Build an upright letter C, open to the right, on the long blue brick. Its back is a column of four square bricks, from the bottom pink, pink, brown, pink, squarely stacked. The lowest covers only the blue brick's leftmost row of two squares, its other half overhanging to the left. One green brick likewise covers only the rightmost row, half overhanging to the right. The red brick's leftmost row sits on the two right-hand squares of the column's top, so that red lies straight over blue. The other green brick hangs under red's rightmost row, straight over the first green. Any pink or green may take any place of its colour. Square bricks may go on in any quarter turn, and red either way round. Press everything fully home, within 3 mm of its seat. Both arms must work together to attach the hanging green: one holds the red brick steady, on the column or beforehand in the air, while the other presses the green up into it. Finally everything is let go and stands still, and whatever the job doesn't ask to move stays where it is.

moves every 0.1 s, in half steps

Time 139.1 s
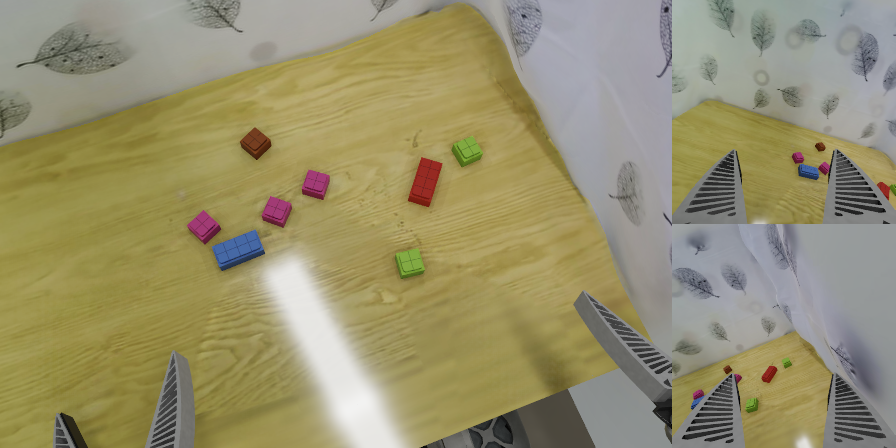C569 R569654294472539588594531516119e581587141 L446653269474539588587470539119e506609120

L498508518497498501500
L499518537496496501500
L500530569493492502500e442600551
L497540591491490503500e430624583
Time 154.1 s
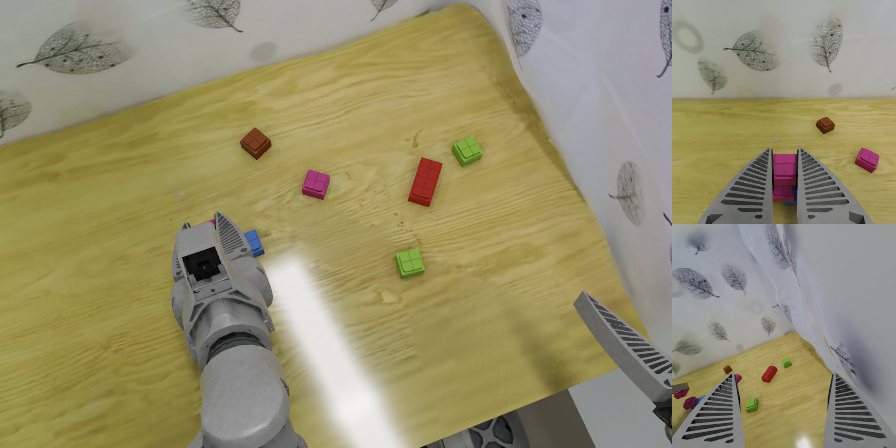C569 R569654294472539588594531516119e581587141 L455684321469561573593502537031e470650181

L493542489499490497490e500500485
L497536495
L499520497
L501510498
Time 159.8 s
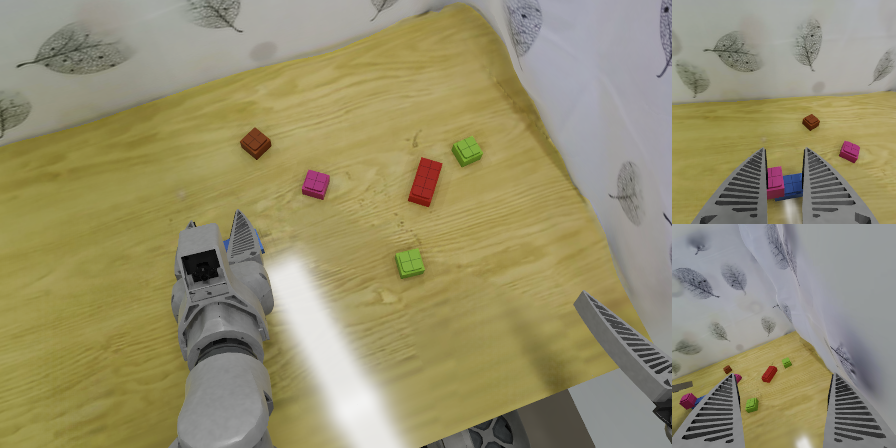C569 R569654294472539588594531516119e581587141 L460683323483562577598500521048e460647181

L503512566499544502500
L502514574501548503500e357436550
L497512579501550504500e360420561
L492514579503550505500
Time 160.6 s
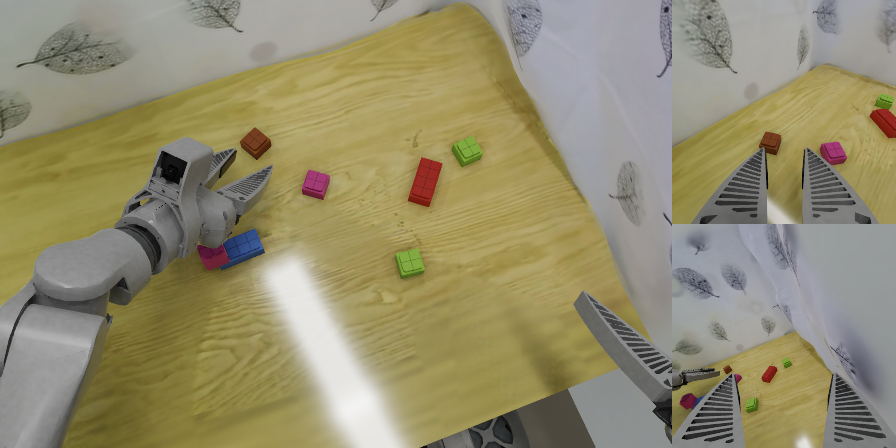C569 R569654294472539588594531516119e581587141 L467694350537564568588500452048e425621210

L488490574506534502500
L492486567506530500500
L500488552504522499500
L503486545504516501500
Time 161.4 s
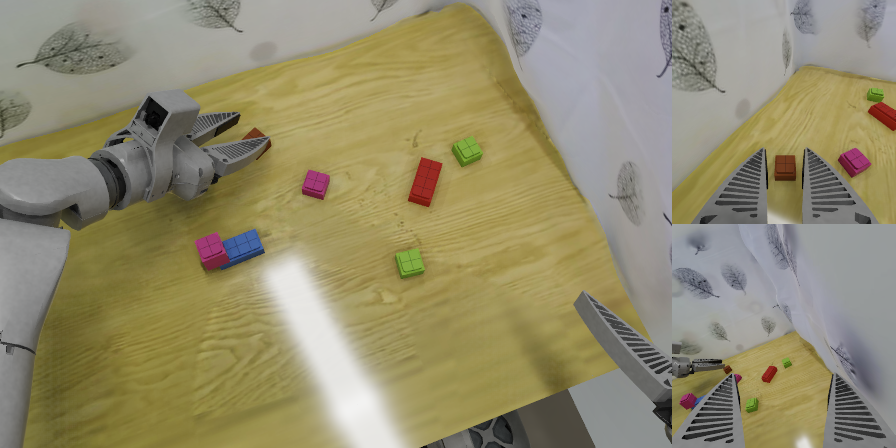C569 R569654294472539588594531516119e581587141 L467694362551563559575501434048e428611231

L503496503
L503496503
hold
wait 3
L506522508
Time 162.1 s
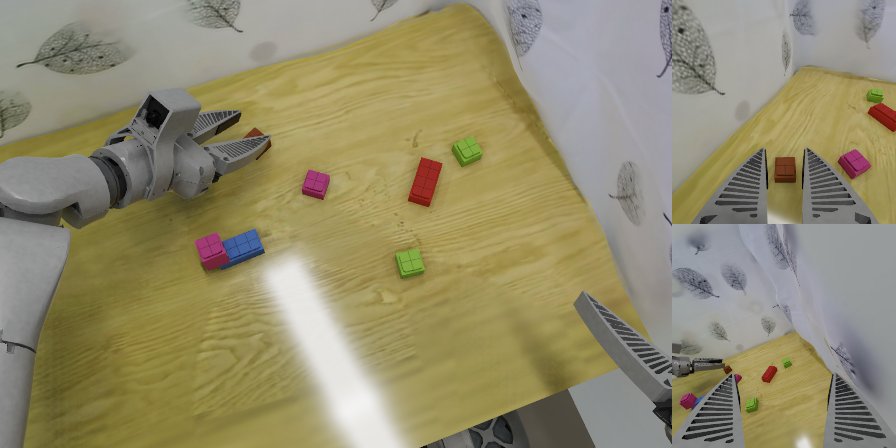C569 R569654294472539588594531516119e581587141 L467694362551562559575502434048e429611232

L512544514
L516544515
L512532514
L508516509
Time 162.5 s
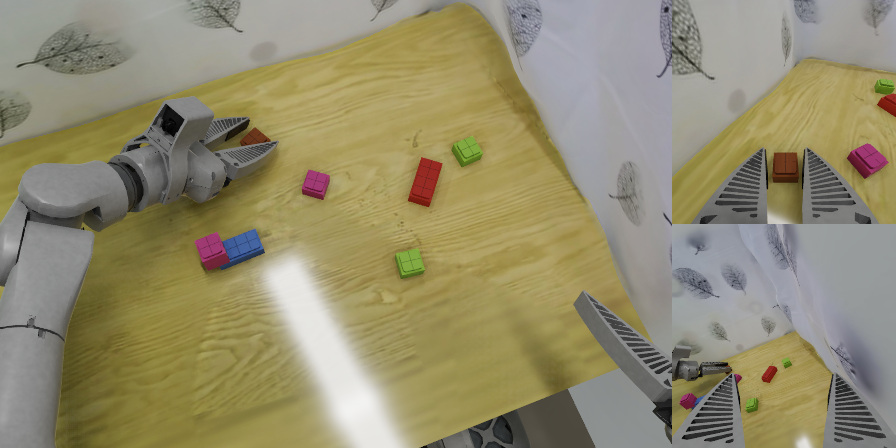C569 R569654294472539588594531516119e581587141 L469702364551563559575502434048e434611237

L503504503
L500498500501498498460
L500500500499498497460
L497500501498498499470
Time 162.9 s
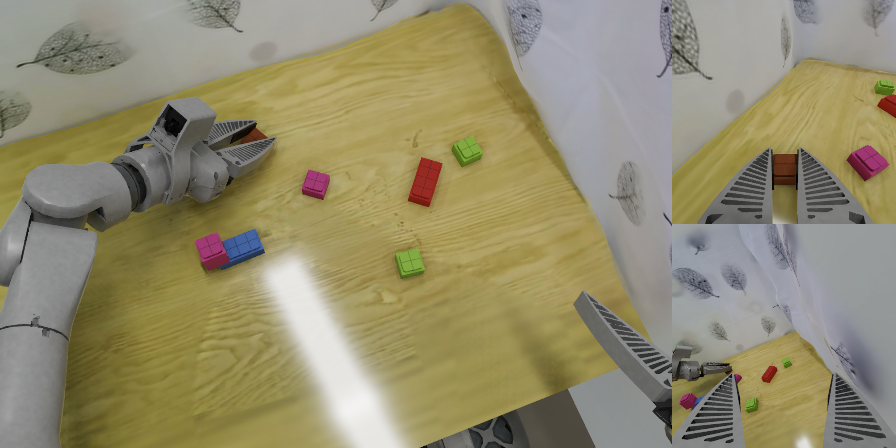C569 R569654294472539588594531516119e581587141 L469702364551562559575501434031e434611238

L497500501500500500470
L500500500500500500470
hold
hold
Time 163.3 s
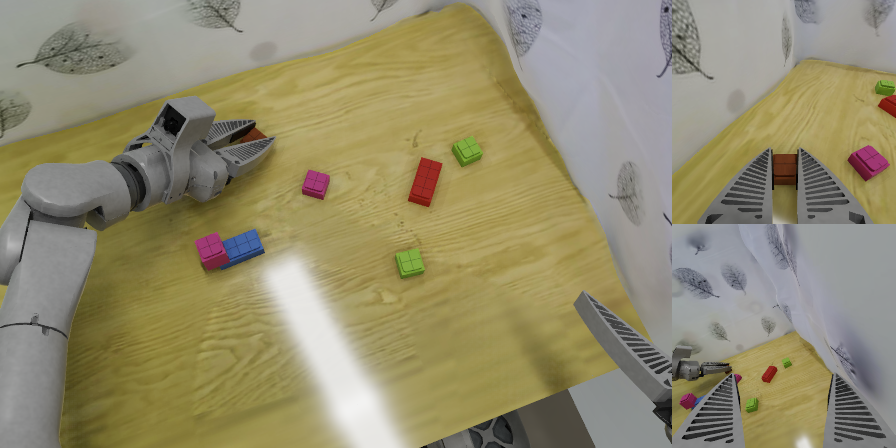C569 R569654294472539588594531516119e581587141 L469702365551562559575501434031e434611238

hold
hold
L498480499
L497460497
L488452484500488500490
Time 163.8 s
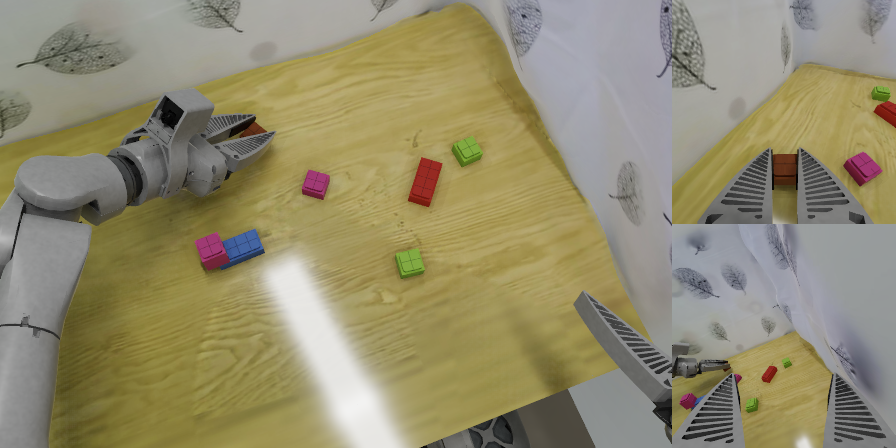C569 R569654294472539588594531516119e581587141 L469696365550562560576501435031e431612233

L482456469500478500490
L481474440497468501490
L479484426497458501490
L486494412496452501490
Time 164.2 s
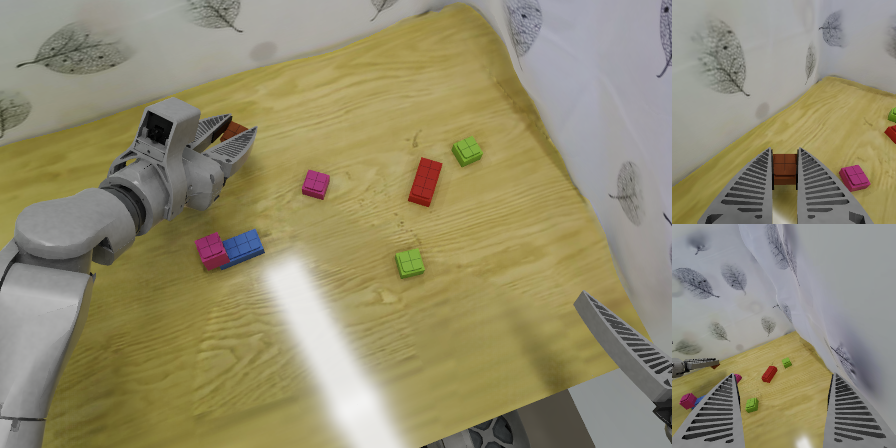C569 R569654294472539588594531516119e581587141 L463686357532561573591503458031e426621213

L489496407494452498490
L496494406496452499490
L498490411497452497490e587590416
L504490420497454495490
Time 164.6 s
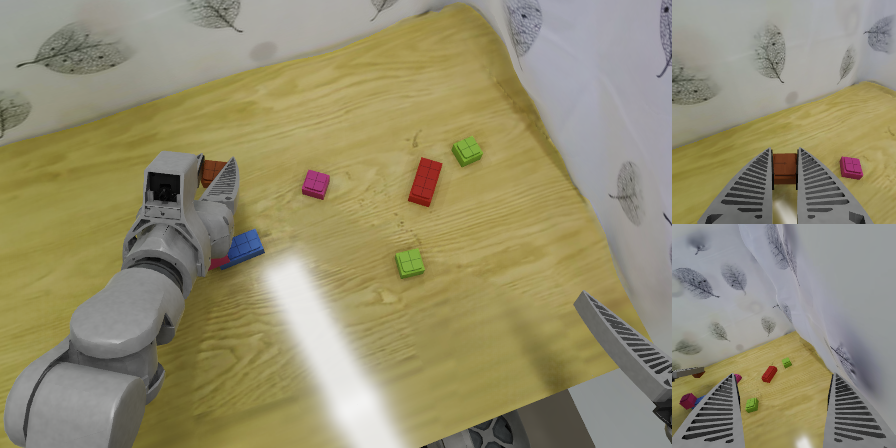C569 R569654294472539588594531516119e581587141 L458682341504561579600503493031e437636195

L504488428497456495490
L499484435499458496490
L494482437501458498490
L493492441501460498490
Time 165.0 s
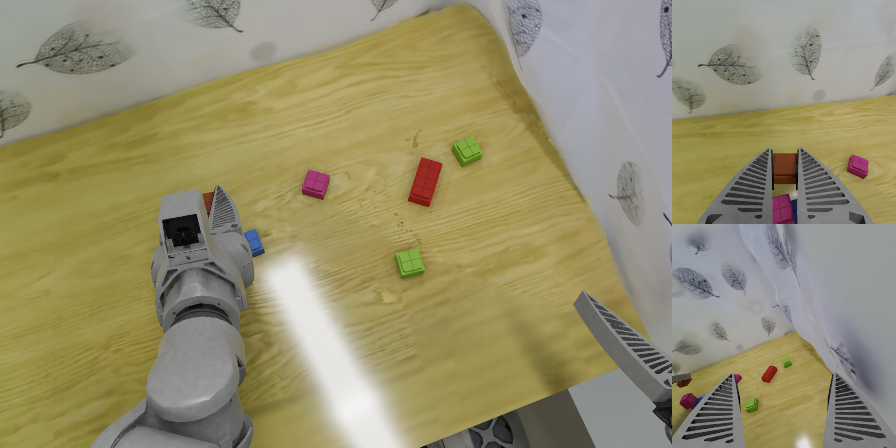C569 R569654294472539588594531516119e581587141 L455678328480561576597503524031e457647187

L496500444499462496490e584522474
L495520461499472496490e548510473
L499534477501482496490
L498540487500492500490
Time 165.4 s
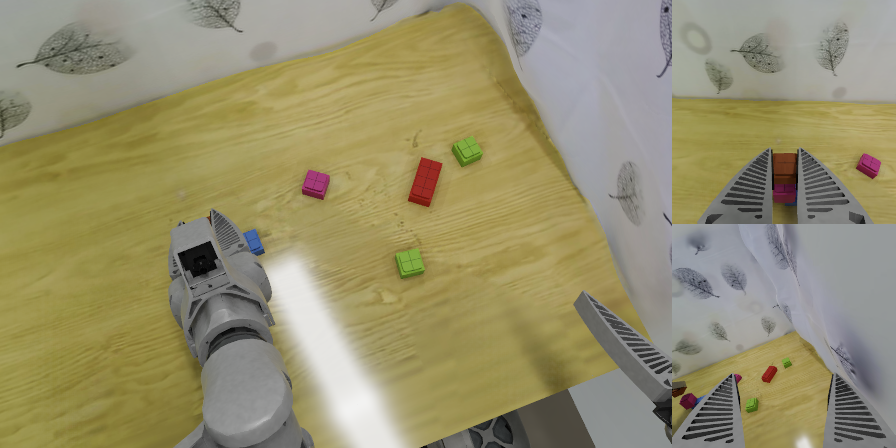C569 R569654294472539588594531516119e581587141 L455682321468562572592501540031e467650183

L500536494
L499520497
L499508497
hold
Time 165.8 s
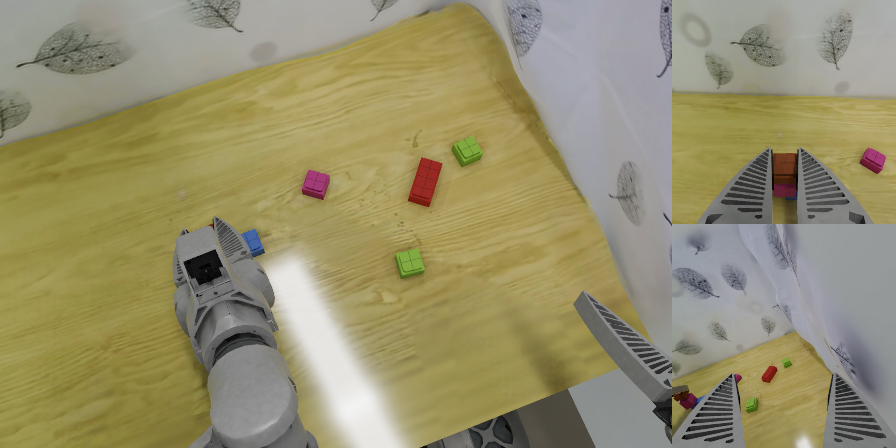C569 R569654294472539588594531516119e581587141 L455685321468562572592501540031e467649181

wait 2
L500504500
L500506500502500501490
L501506498
L499506497
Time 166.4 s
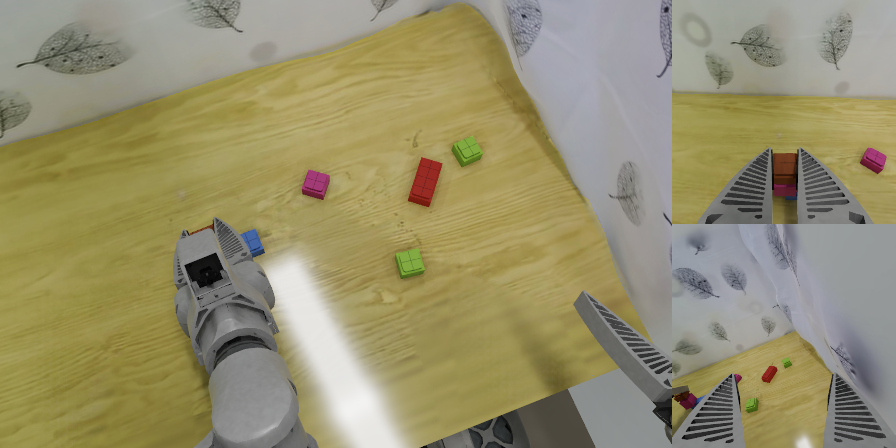C569 R569654294472539588594531516119e581587141 L455686320468561572592501540031e467649180

hold
hold
hold
L500504500
L500504500
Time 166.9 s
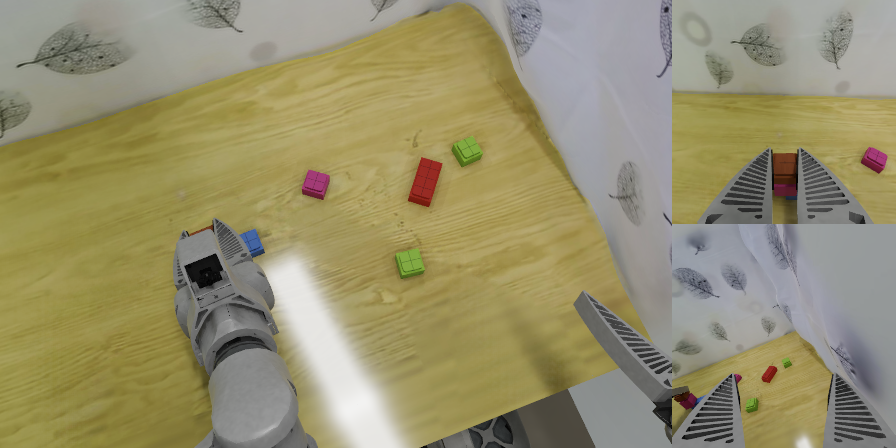C569 R569654294472539588594531516119e581587141 L455686320467561572592501540031e467649180

L502506501
L500506500
L500506500
L501506498
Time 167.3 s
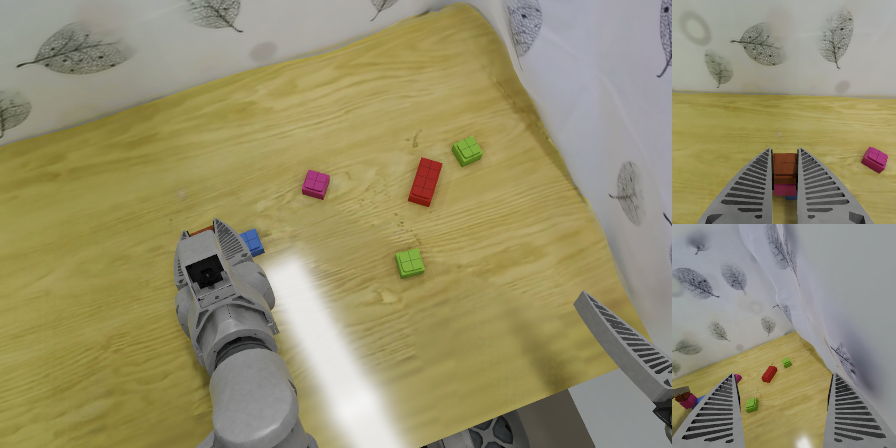C569 R569654294472539588594531516119e581587141 L455687321467561572592501540031e466649180

L501508498
L501510498
L501510496
L503508497
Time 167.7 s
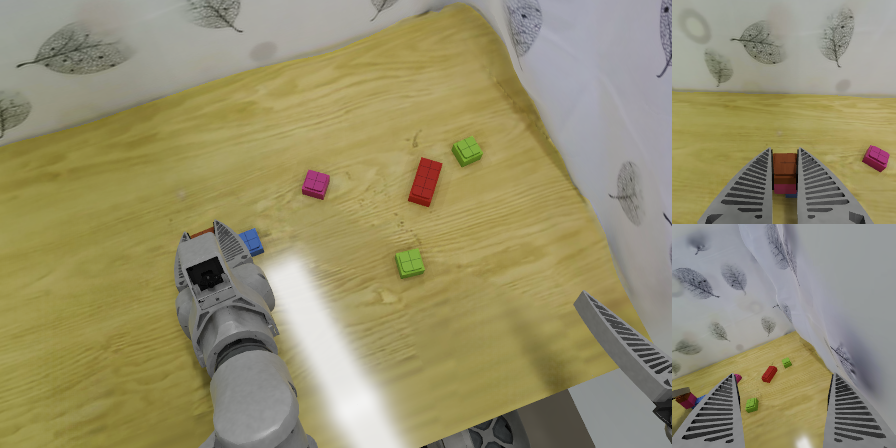C569 R569654294472539588594531516119e581587141 L455688320467561572591501540031e466649179

L503506497
L503506497
L503506499
L503506499
L503506499
L500500500
hold
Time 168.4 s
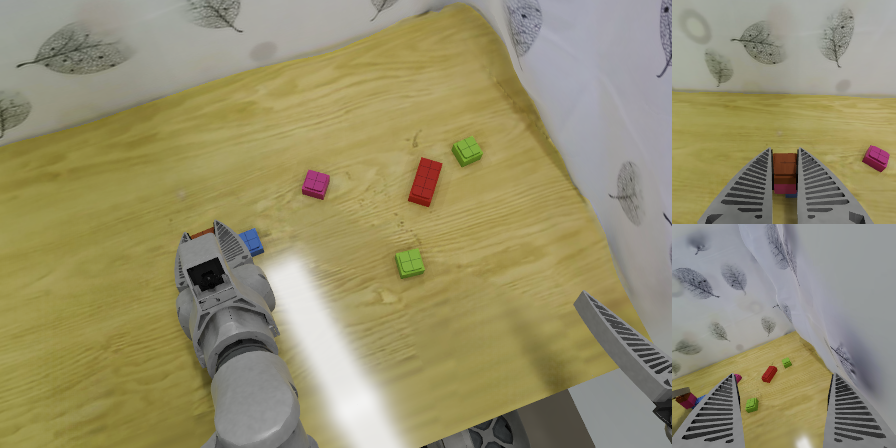C569 R569654294472539588594531516119e581587141 L455688320467561572591501540031e466649179

hold
hold
hold
L500502500500500500519
L500502500500500500519
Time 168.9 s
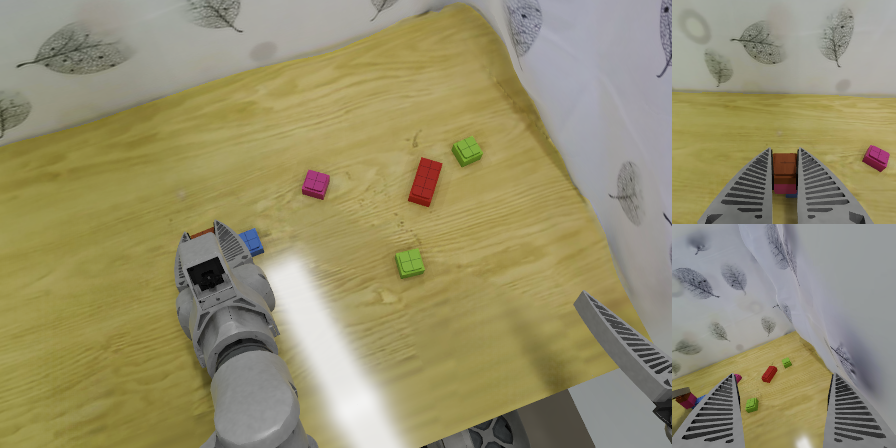C569 R569654294472539588594531516119e581587141 L455688320467561572592501540038e466649179

L500500500500500500518
hold
hold
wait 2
L504478495
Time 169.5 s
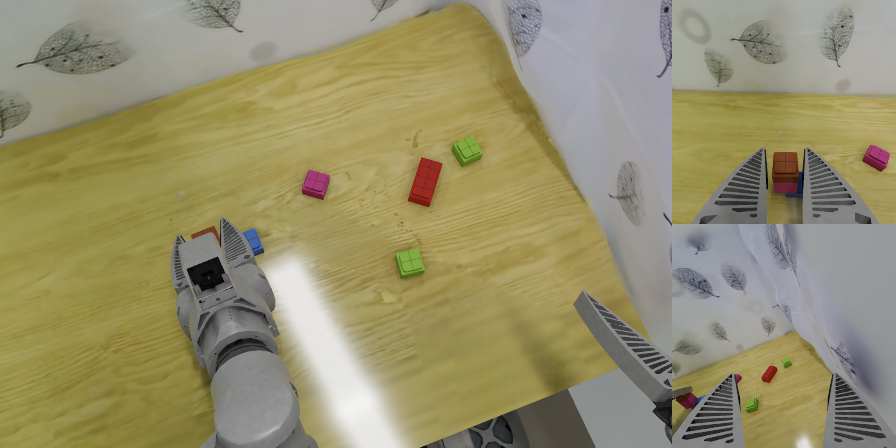C569 R569654294472539588594531516119e581587141 L455687320467561572592502540048e467649179

L505458489
L507434485
L507424483
L520440498503506499500
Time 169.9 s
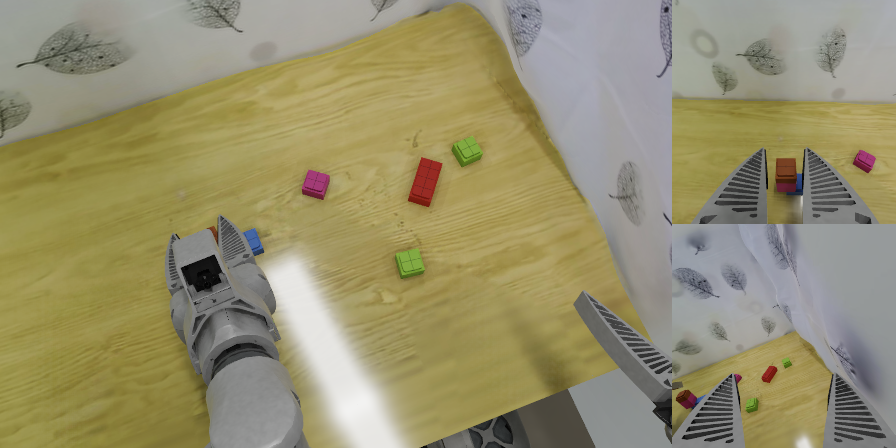C569 R569654294472539588594531516119e581587141 L456676317468561572592502539048e469650181

L529462513503514499500
L546494533500528500500
L560516550499536502500
L566542563499544502500
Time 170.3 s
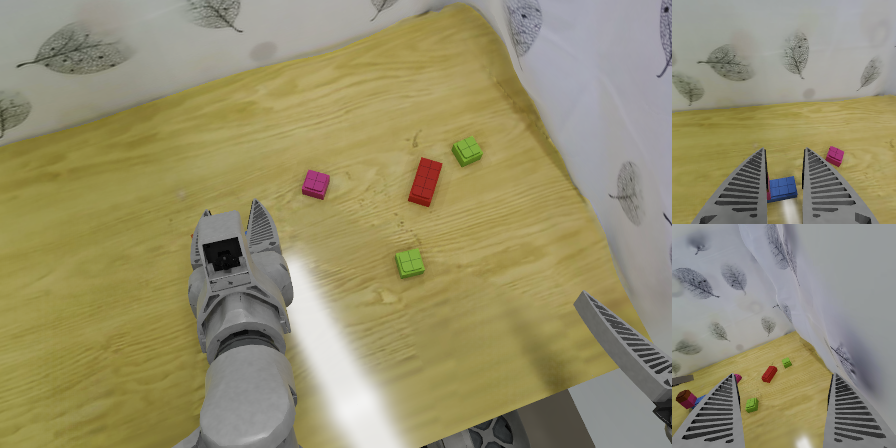C569 R569654294472539588594531516119e581587141 L468677324485561577598500519048e461648186

L574552573499550502500
L563556572499548504500
L557552572499544504500
L543540564501536503500
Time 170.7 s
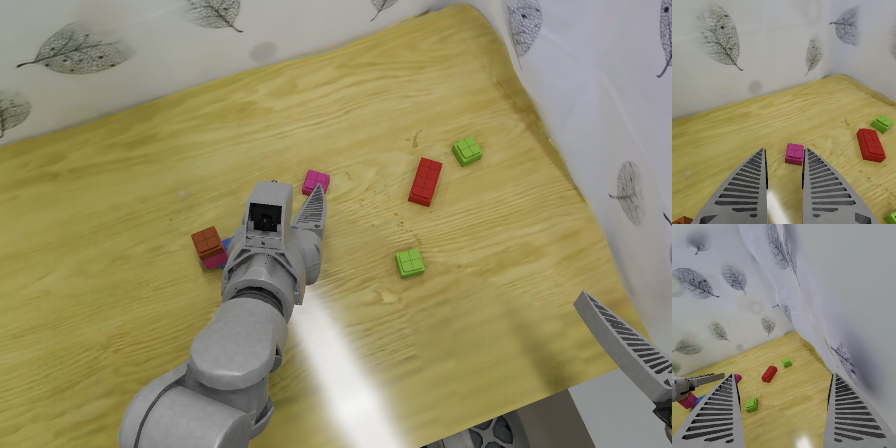C569 R569654294472539588594531516119e581587141 L485689337512563577599500485048e443641196

L528530557503528503500
L520520542501520503500
L513512533501516503500
L504502520501508503500
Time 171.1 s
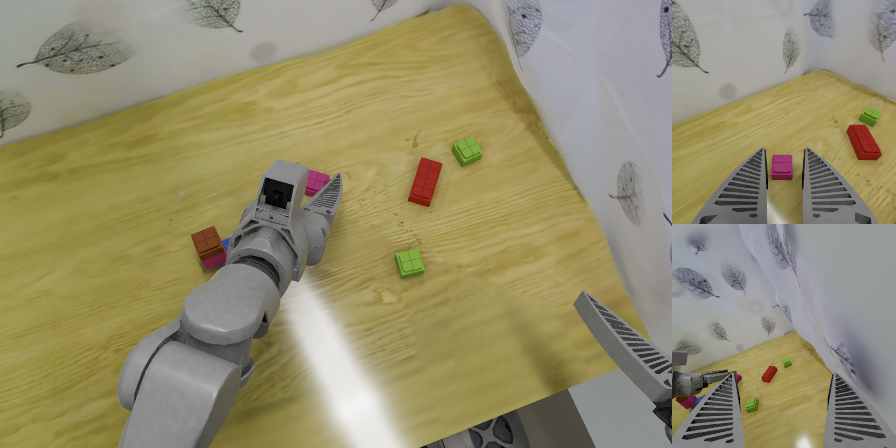C569 R569654294472539588594531516119e581587141 L490693344522563575596501471048e438635204

L495498511
L496498505
hold
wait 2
L500514506
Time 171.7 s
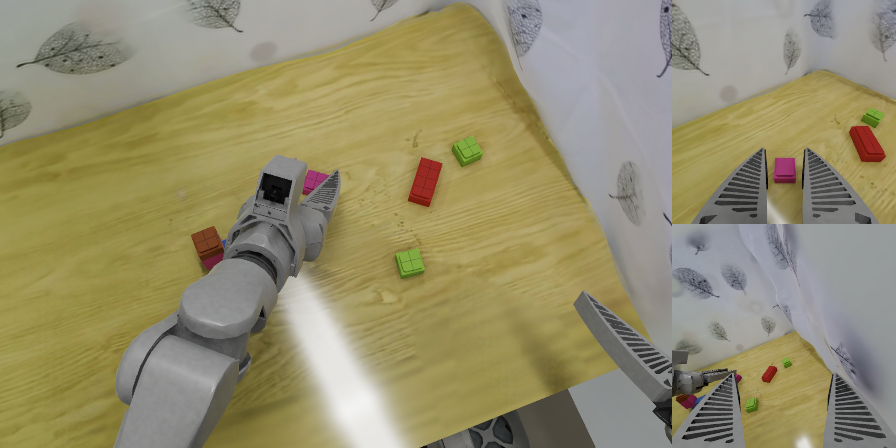C569 R569654294472539588594531516119e581587141 L489694345522563575596502471048e437635206

L503528511
L505532516
L505532518
L504526514
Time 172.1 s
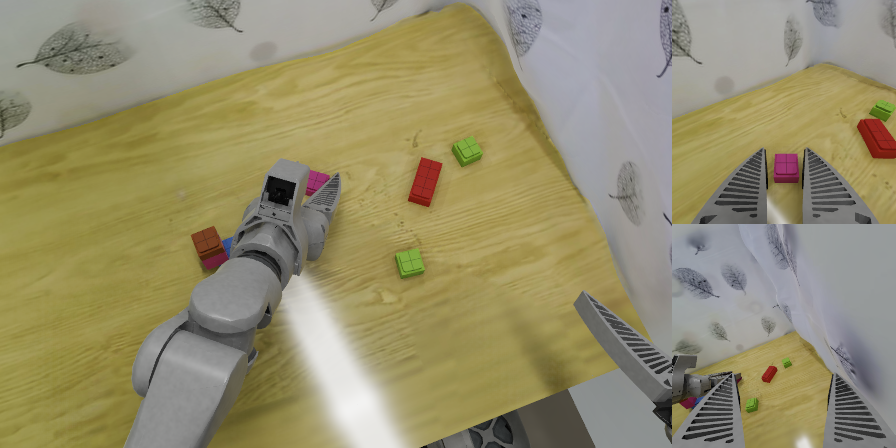C569 R569654294472539588594531516119e581587141 L490701348522563575596502471048e439635208

L503518509
L505506506
L503500503
L503496503503500499460
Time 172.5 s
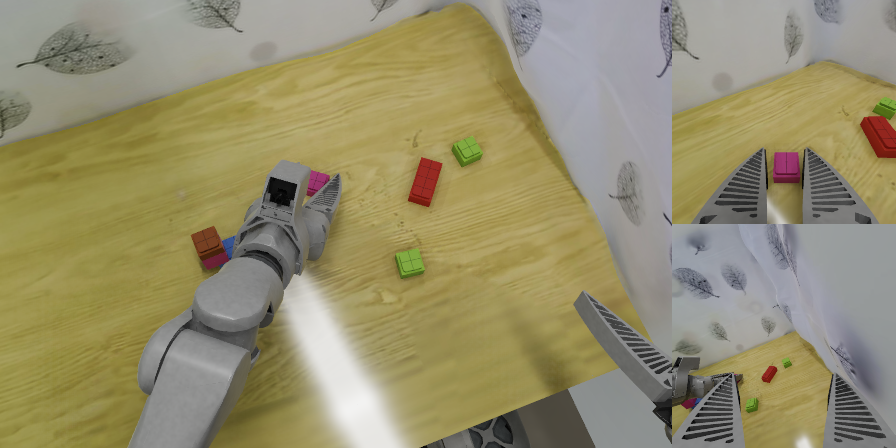C569 R569654294472539588594531516119e581587141 L490702348522563575596502471040e439635208

L502498501503500499460
L503500499500500500470
L501500498500500500470
L500500500500500500470
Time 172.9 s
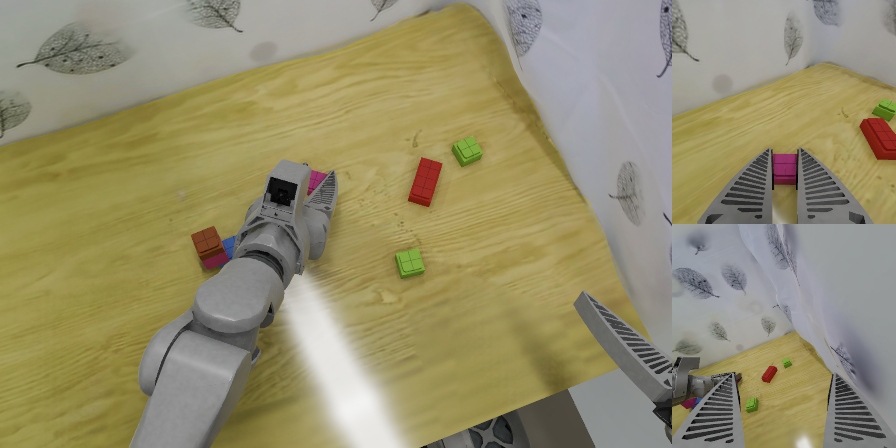C569 R569654294472539588594531516119e581587141 L490702349522562575596502471031e439636208

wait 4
L499480497
L499460496
L482446484500490500490
L465444470500480500490
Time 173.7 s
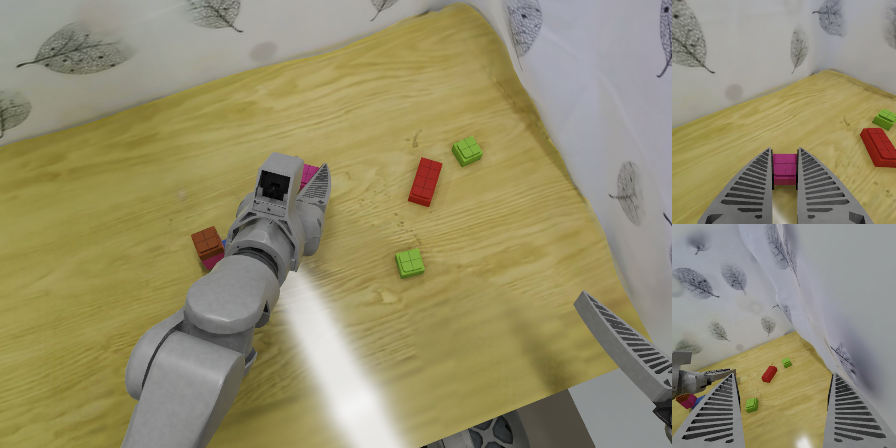C569 R569654294472539588594531516119e581587141 L486694347517562577597502476031e440637205

L447444448499466497490
L433444431499456497490
L435450425499454497490
L443452428499456496490
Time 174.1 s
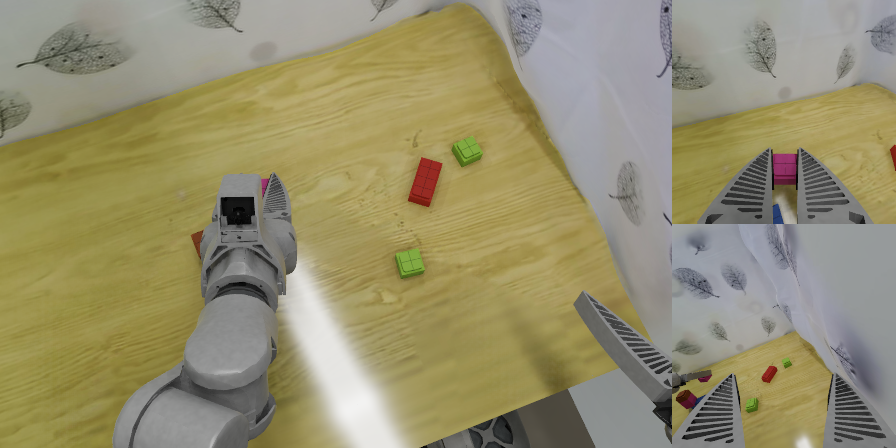C569 R569654294472539588594531516119e581587141 L470682335492562578600503507031e450644194

L449460440499462496490
L459468450499468496490
L455474455501468496490
L449480455501466498490e558512480
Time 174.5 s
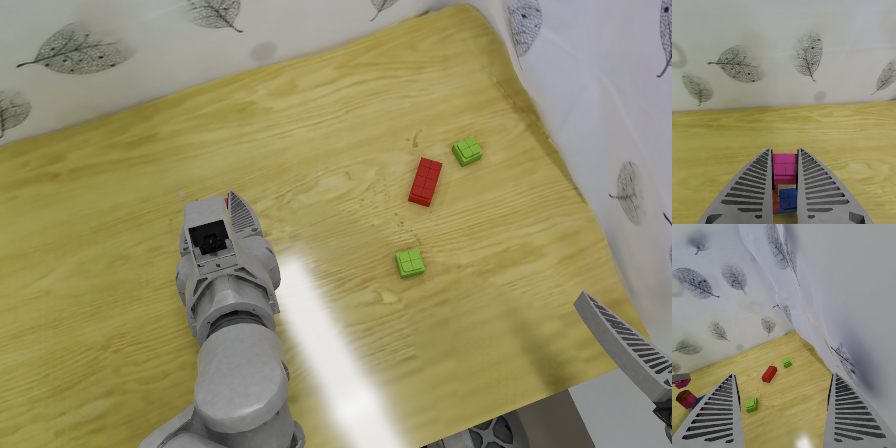C569 R569654294472539588594531516119e581587141 L459676325474562574595502532031e464649188

L461504465501474498490
L477522478501484498490
L489530488501492498490
L499532496
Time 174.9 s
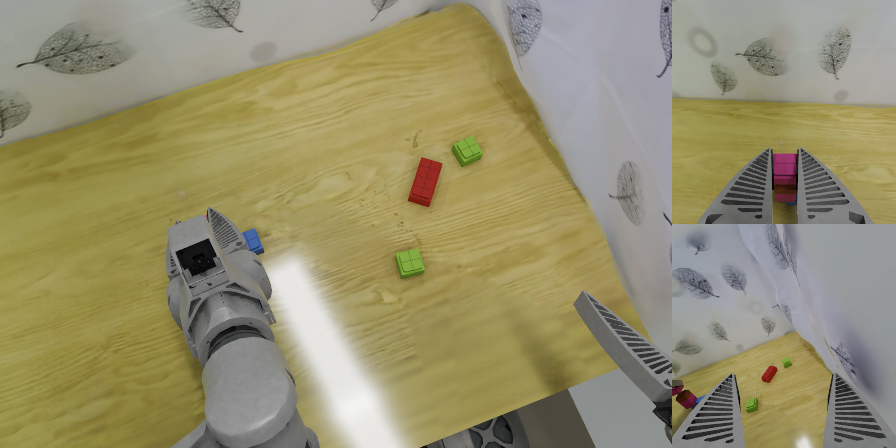C569 R569654294472539588594531516119e581587141 L454679321467562571591501541031e468650184

L501520498
L500508500e508502496
Le510502501
L504502501
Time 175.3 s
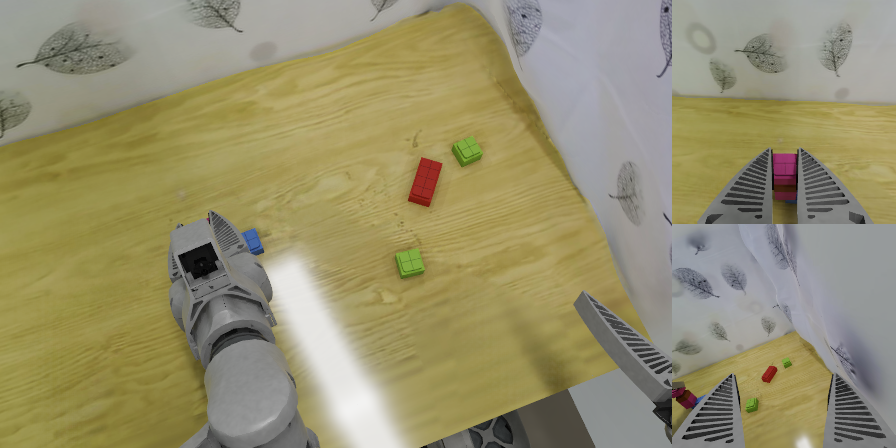C569 R569654294472539588594531516119e581587141 L454681321467562571591501541031e468650183

hold
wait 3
L502504501499502502490
L502504501
hold
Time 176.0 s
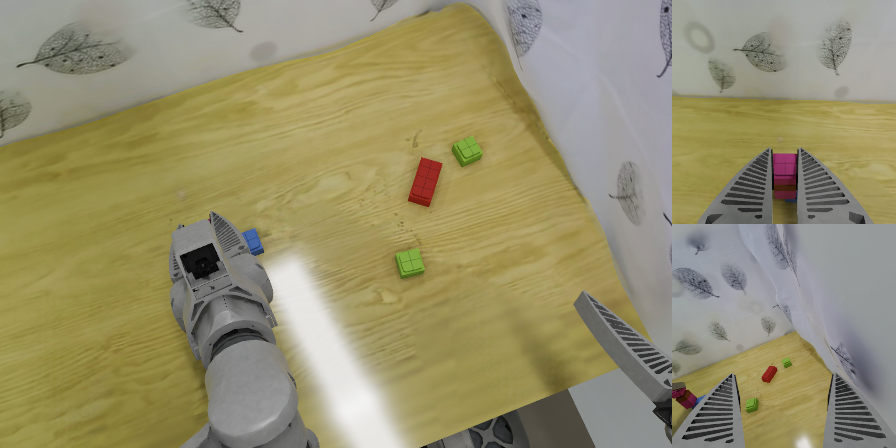C569 R569654294472539588594531516119e581587141 L455681321467562571591502541031e468650183

hold
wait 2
L500502500
L500504500
L500504500
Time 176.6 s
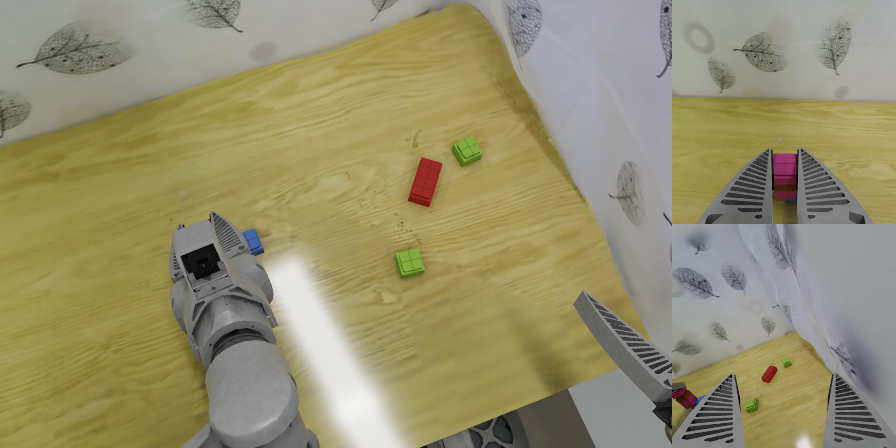C569 R569654294472539588594531516119e581587141 L455682321467562571591502541031e468650183

L500504500
L500504500
L500506500
L500506500
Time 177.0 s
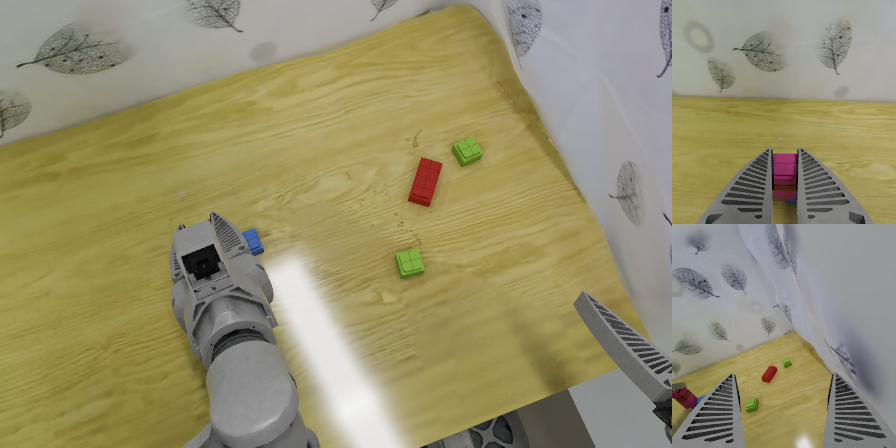C569 R569654294472539588594531516119e581587141 L455682321467561572591502541031e468650182

L501508498e511502497
L501508496e511502497
L505508497
L501506496
